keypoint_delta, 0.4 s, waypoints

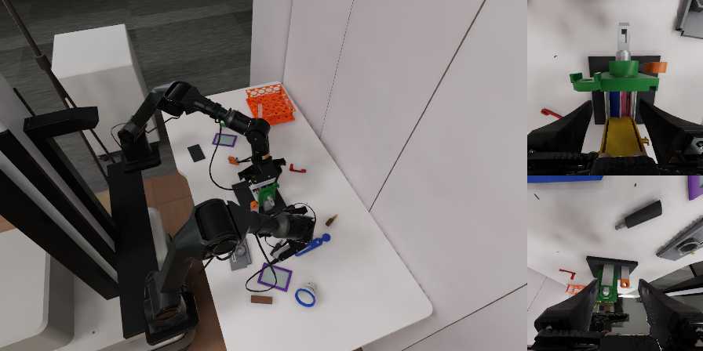R 35 864 517, -28 76 58, -86 6 -50, 65. L 1 879 666, 7 99 -11, -92 2 -39, 75. Camera 959, 0 78 63, 100 0 0

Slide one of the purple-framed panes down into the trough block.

R494515442526546456549556361 L502501500492499499501500501
